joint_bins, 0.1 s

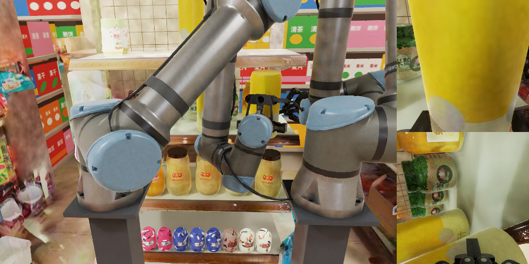R joints -99 -119 -152 37 150 48, 372 -209 90, 43 80 -42, -33 -30 -90, 0. L joints -146 -140 -135 73 132 -15, 324 -150 64, 94 -22 -26, -23 -97 0, 88. Camera -574 -11 380, 93 8 -36, 7 -100 -2

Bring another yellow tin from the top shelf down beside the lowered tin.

129 127 131 127 128 129 0 131 128 128 129 125 130 139
